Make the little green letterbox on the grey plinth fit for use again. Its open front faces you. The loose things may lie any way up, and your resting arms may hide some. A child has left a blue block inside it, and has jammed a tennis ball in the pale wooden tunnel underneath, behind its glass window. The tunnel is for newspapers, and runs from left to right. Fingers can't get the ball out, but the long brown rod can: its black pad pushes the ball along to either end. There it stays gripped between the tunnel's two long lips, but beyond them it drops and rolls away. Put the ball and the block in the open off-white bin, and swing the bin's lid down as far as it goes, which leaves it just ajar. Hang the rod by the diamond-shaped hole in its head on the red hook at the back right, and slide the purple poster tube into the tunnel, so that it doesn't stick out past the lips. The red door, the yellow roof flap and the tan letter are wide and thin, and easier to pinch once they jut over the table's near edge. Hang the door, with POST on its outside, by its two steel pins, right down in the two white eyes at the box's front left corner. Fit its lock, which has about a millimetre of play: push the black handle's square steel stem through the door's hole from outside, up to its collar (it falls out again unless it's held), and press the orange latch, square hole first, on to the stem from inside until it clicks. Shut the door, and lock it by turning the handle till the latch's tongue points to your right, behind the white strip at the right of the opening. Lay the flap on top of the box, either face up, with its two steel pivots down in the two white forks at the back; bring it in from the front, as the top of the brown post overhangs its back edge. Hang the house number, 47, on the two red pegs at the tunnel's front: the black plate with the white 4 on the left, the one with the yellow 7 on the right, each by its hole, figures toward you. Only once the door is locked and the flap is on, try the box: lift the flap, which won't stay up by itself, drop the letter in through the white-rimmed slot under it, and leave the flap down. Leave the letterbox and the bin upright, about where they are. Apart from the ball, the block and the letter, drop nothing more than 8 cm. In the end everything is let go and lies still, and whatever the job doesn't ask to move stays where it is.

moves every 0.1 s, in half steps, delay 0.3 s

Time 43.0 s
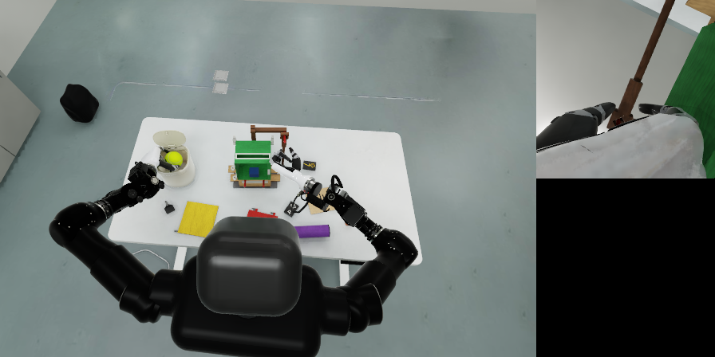C562 R510736406505515599406535499026e587720307 L407753407559569542442501582071e377681316

hold
hold
hold
hold
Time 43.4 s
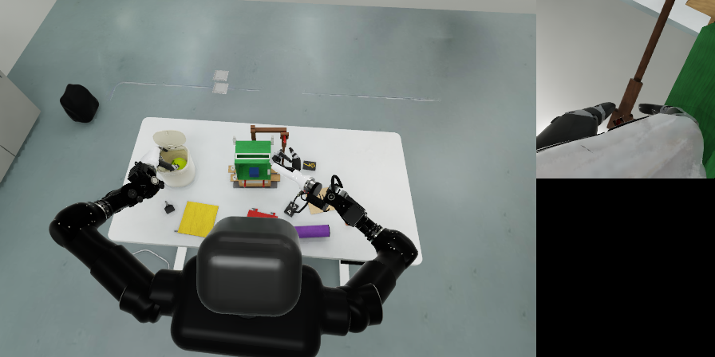C562 R510736406505515599406535499026e587720307 L406753407559569542441500581077e377681316

hold
hold
hold
hold
